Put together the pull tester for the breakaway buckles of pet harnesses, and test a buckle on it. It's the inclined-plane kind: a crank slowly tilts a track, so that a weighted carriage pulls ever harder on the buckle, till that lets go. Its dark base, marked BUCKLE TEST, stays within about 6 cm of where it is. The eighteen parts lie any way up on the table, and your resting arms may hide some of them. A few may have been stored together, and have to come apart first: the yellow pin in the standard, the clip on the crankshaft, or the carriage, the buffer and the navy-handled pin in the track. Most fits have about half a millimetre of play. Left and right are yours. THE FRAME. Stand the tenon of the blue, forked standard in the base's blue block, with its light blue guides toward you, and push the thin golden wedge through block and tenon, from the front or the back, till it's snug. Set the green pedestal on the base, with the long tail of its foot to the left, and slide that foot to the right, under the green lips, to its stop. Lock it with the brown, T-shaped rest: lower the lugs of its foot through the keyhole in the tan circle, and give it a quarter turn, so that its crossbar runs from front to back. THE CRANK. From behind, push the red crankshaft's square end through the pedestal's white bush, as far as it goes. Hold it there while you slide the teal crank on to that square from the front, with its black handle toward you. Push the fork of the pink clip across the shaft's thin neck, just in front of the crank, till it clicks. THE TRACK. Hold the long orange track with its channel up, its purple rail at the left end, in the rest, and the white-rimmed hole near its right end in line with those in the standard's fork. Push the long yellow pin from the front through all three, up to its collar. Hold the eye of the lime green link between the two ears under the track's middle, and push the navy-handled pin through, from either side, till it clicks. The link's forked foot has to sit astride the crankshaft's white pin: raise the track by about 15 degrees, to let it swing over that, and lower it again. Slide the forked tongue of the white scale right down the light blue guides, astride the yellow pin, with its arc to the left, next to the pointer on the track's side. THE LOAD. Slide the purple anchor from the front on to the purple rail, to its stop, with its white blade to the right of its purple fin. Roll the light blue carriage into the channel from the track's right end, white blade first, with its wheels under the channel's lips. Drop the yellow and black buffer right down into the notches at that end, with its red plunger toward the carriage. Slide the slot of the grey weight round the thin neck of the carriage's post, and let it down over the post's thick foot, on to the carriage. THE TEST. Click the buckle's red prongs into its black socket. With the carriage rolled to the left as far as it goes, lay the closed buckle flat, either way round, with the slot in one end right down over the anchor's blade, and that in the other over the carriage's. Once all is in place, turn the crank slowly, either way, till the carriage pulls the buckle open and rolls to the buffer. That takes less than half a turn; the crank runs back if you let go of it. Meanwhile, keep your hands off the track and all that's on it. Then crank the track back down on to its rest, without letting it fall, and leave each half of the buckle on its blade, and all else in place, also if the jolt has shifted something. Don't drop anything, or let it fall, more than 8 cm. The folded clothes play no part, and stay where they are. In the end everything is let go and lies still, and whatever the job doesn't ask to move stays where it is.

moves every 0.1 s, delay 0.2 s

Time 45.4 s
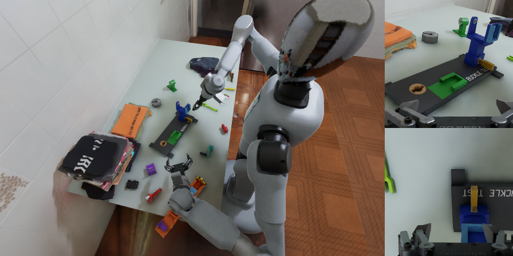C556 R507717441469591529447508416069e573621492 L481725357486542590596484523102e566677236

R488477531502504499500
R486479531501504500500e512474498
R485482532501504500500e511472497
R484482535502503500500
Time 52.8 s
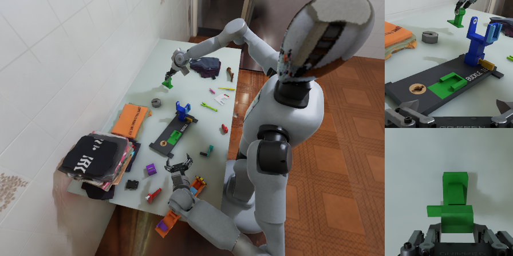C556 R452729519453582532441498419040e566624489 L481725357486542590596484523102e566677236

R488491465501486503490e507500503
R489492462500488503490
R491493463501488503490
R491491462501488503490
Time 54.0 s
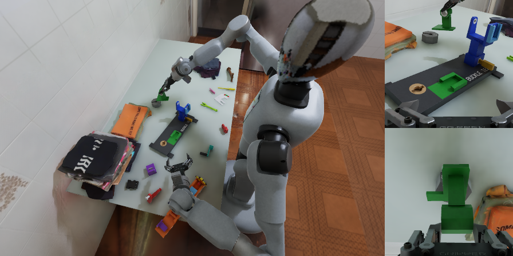C556 R445724477437578506488499401040e568621490 L481725357486542590596484523102e566677236

R497495459500490501490
R497494461501490502490
R498494461501490502490
R499495460500490501490
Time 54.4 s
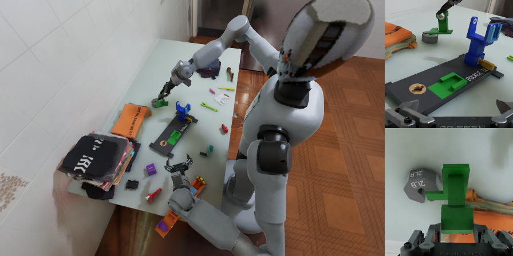C556 R445723462437577498502499400040e566621489 L481725357486542590596484523102e566677236

R499495460500490500490
R500495461501490500490
R500495461501489501490e494503497
R501495461500489501490e494504497
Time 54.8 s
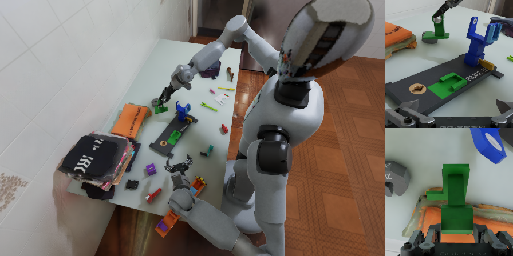C556 R445723447437577491515500401040e564620488 L481725357486542590596484523102e566677236

R502496460500490500490
R502496460500489500490
R502495459500489500490
R503495463501489500490
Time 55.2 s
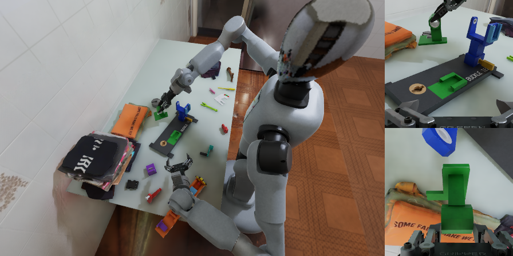C556 R447722433440578483529501404040e560621486 L481725357486542590596484523102e566677236

R503495461501488500490
R504496462501488500490
R505497462501488500490e490502493
R507498463501488499490e490502493
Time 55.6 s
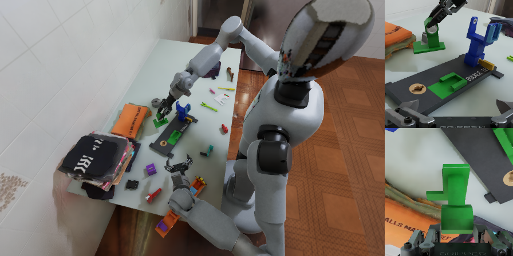C556 R449722418444579474543501410040e556619483 L481725357486542590596484523102e566677236

R508499461500487499490
R510500462501485499490
R512501464502484498490
R514503469502483497490
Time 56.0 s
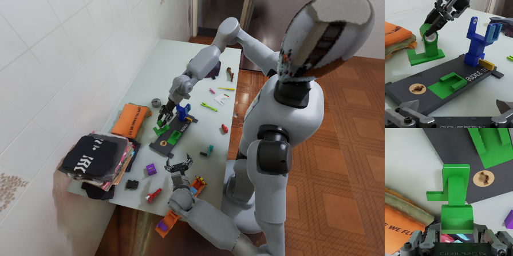C556 R453722403451580466559502419040e551619480 L481725357486542590596484523102e566677236

R513504475502483497490
R507502487502490499490
R508503494502490498490
R512506495502487497490
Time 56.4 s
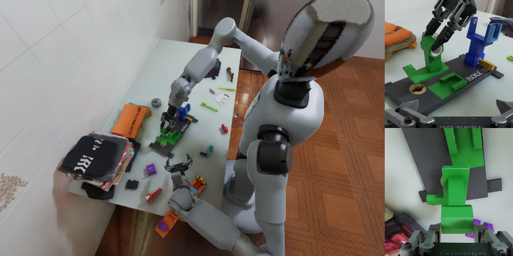C556 R460725392464583458576500435040e546617475 L481725357486542590596484523102e566677236

R508505497502489498490
R503506499502494500490
R500507500501497500490
R500507500
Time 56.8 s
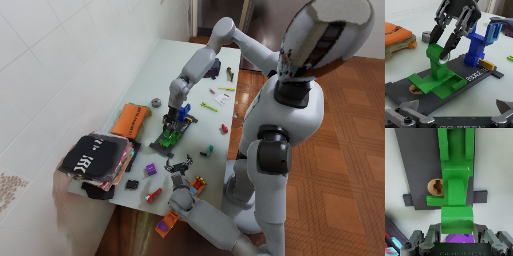C556 R464728390473586456585499447040e544616473 L481725357486542590596484523102e566677236

R500507500500498500490
R500506499
R501506499500498500490
R501506499
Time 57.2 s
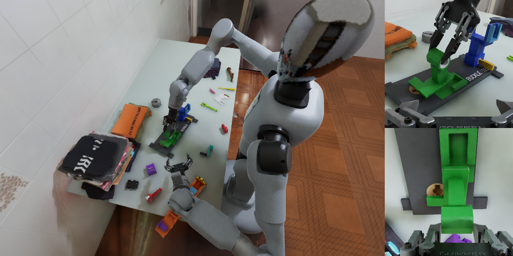C556 R465731391475586456586499449040e543617472 L481725357486542590596484523102e566677236

R500504500
hold
R498499499
R498499499
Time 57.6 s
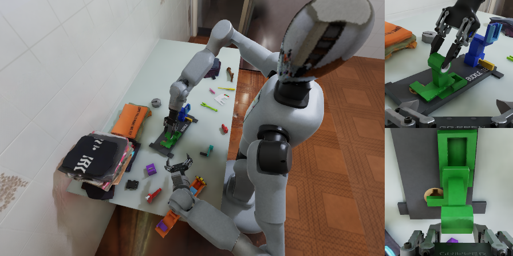C556 R466733391476586456587499450040e543618472 L481725357486542590596484523102e566677236

R498499499
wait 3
R500499497500499500490
R500500495
R499500494
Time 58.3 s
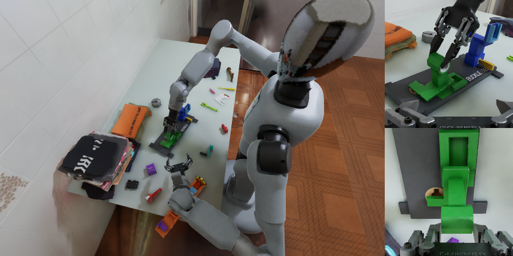C556 R465733391476586456587499450040e542618471 L481725357486542590596484523102e566677236

R499500495
R500503497
R500506499
R500507500
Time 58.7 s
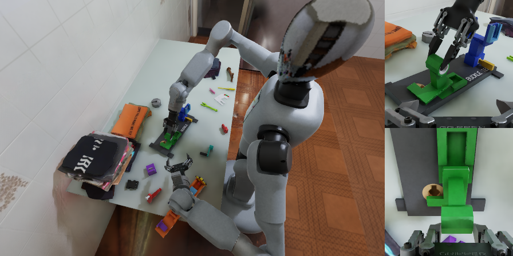C556 R465733388476586455587499451040e542618470 L481725357486542590596484523102e566677236

R500507501
R500506501
R500504501
R500503501
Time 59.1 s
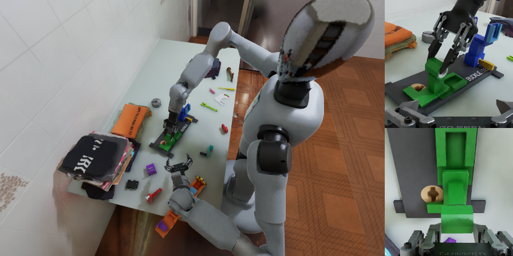C556 R465735388476586455587499451040e541619470 L481725357486542590596484523102e566677236

R500503502
R500503501
R500503501
R500502501e501506502
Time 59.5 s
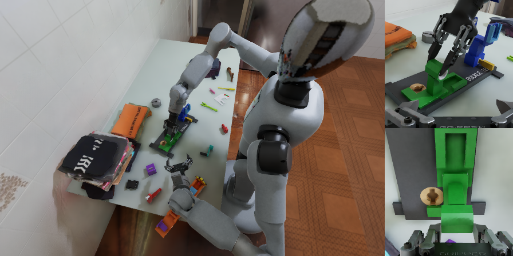C556 R465736388476586455587499451040e541620470 L481725357486542590596484523102e566677236

R500502501e501506502
R500500500
hold
hold
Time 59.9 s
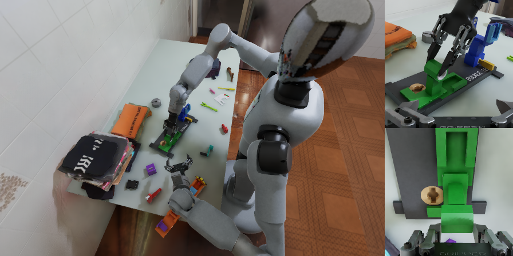C556 R465736388476586455587499451040e541621470 L481725357486542590596484523102e566677236

hold
R501500502
R502500504
R503499506
R503499507
R503499506499500500490
R503499506
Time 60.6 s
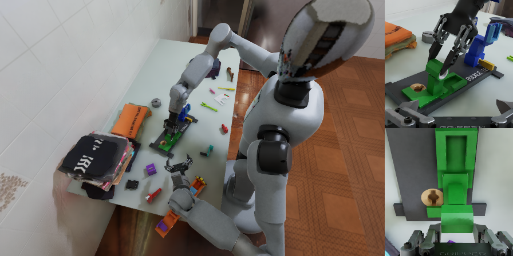C556 R466736389476586455587499451040e542621471 L481725357486542590596484523102e566677236

R503499505
R502499503
R502499503
R502499503
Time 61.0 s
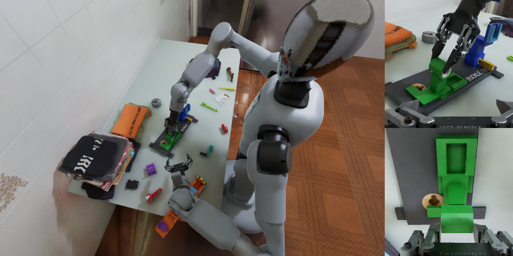C556 R467736391476586455587498450040e543621473 L481725357486542590596484523102e566677236

R503499505
R504499506
R502499504
R502499504
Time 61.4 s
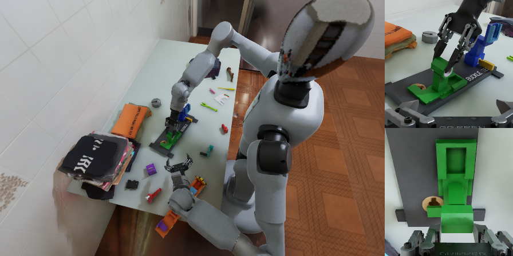C556 R468736393476586455587498451040e544620474 L481725357486542590596484523102e566677236

R503499505
R503499505
R503499505
R504500506
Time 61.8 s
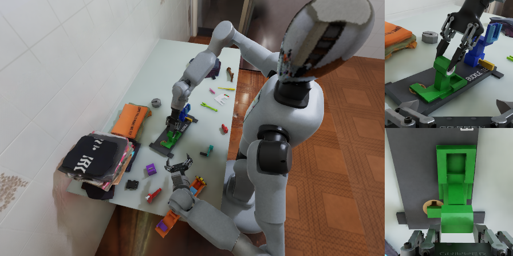C556 R468736394476586455587498451040e545620475 L481725357486542590596484523102e566677236

R503500505
R503501506
R504501508
R504501508
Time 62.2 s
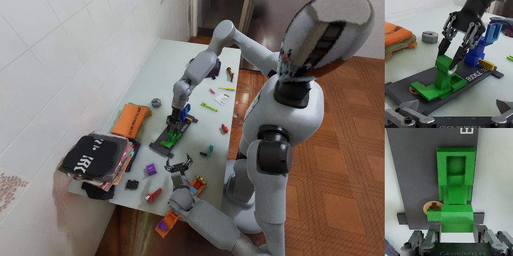C556 R469736395476585454587498451040e547620476 L481725357486542590596484523102e566677236

R500500500500500500490
R500500500
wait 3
R500501500502500499490
R499501498504500498490
R501501502503500498490
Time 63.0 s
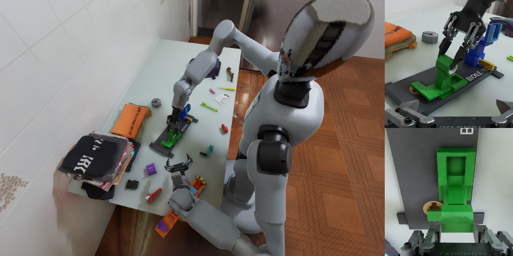C556 R469736395476585454587499451040e547620476 L481725357486542590596484523102e566677236

R503500505
R503500505
R504501507
R505501509
